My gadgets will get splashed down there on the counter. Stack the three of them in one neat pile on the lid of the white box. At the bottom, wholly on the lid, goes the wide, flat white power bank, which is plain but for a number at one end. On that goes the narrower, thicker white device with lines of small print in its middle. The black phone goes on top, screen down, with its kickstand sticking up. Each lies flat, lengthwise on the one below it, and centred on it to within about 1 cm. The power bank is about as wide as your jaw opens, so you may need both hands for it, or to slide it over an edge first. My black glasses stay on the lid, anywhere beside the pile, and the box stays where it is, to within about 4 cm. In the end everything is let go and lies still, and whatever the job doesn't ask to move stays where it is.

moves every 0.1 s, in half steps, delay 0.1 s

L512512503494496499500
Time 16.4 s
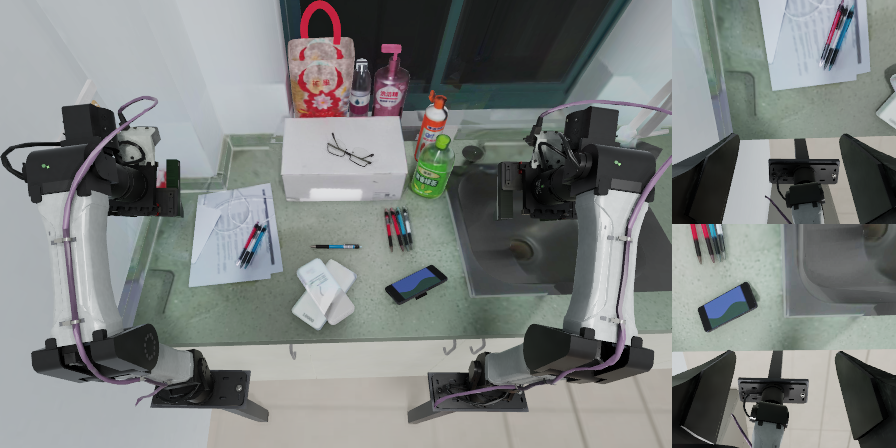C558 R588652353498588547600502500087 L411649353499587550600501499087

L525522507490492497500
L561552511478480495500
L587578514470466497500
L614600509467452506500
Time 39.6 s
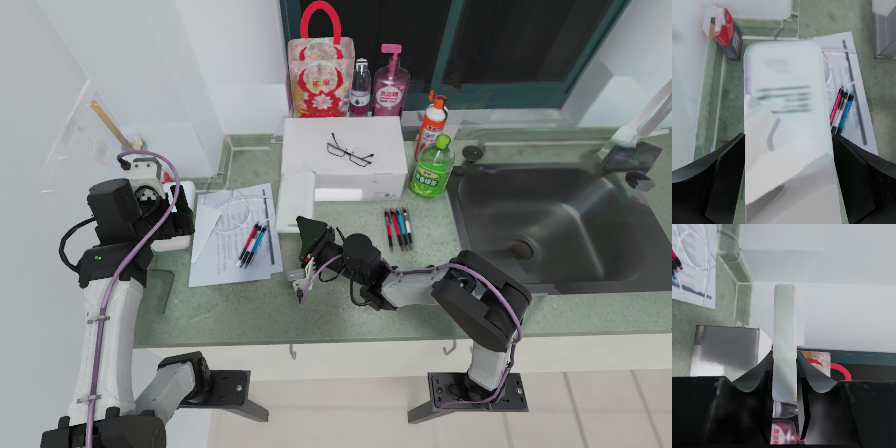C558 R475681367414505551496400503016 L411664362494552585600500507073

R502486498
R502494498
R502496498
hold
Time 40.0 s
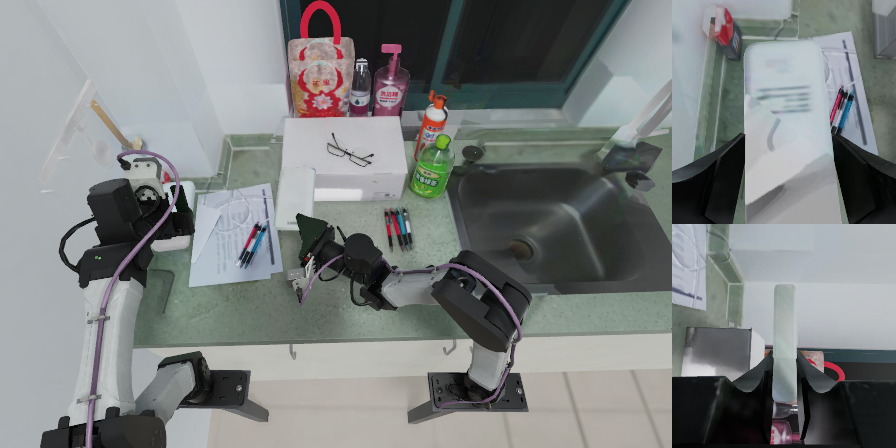C558 R475679367414502551498400501016 L411664362494552585600500507073

hold
R499498510
R497500522
R492504553498498500490
R489512579
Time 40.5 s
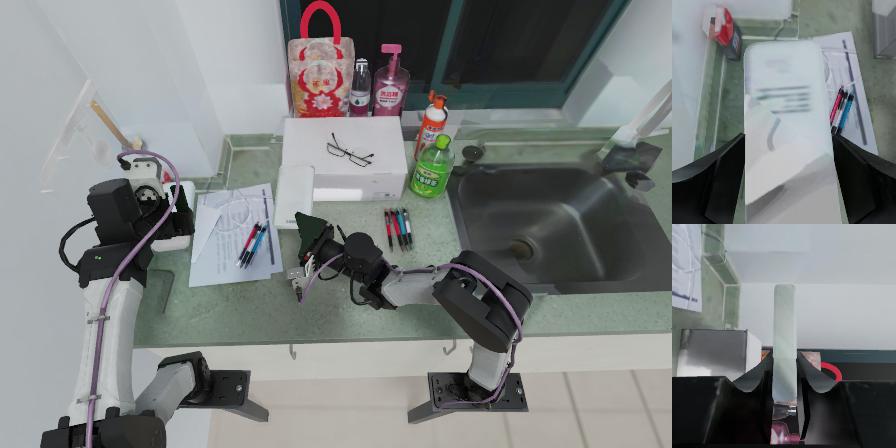C558 R474677367413500550500400499016 L411664362494552585600500507073

R495534614493498495490
R499572631487496488490
R504598633482492484490
R507606628480490484490
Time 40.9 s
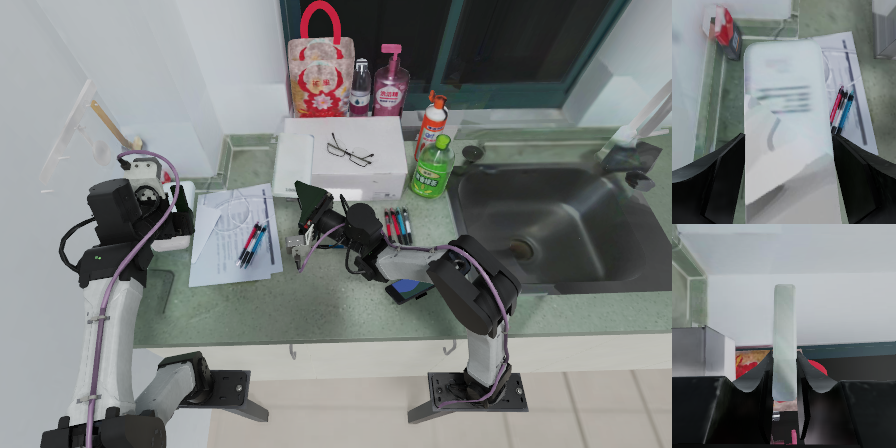C558 R475670388414492550505400493016 L411664362494552585600500507073

R508610608480490484490
R508612589482490486490
R501622559481490488490
R497630540481492488490
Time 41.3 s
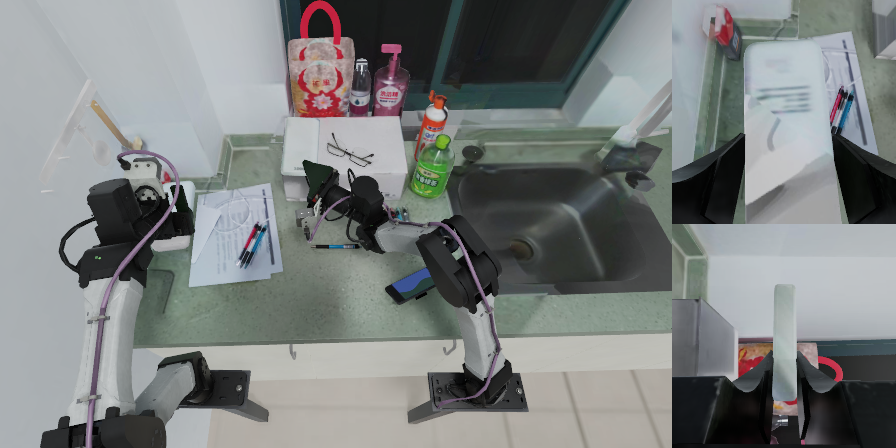C558 R478676404413494549503400494016 L411664362494552585600500507073

R495626524483494490490
R496612516485496492490
R499584512489498495490
R503562510492498497490
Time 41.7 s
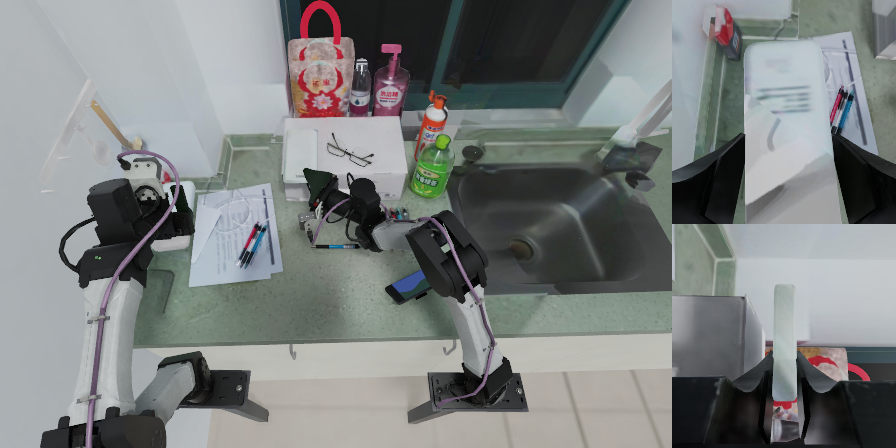C558 R477688406411500546499400500016 L411664362494552585600500507073

R503548510494500497540
R505548513494500497540
R505556513490502497540
R507572511485502492534
